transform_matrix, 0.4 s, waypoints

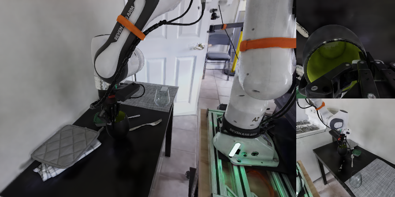R 483 108 115, 0 19 -98, 4 98 19, 7. Camera 182 496 534, 28 -80 -53, -95 -30 -4
matrix: -0.999 0.036 -0.005 0.483 0.035 0.981 0.190 0.108 0.012 0.189 -0.982 0.115; gripper: 0.007

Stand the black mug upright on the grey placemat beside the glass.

matrix: -1.000 0.012 0.002 0.478 0.012 0.978 0.208 -0.051 0.001 0.208 -0.978 0.132; gripper: 0.000
